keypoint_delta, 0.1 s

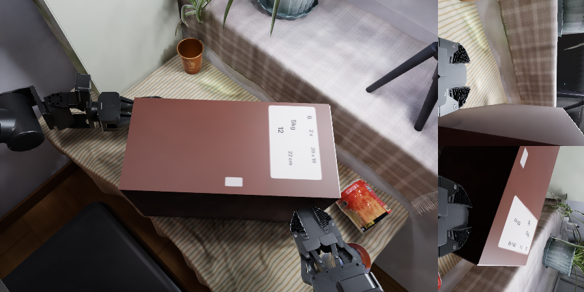R 159 587 126, -20 38 90, 95 -17 28, 0. L -132 702 414, 97 21 13, 13 0 -99, 0. Camera 768, 0 91 41, 100 0 0

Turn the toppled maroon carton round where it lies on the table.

R497500500501500501501500501 L499502498500502500500502500
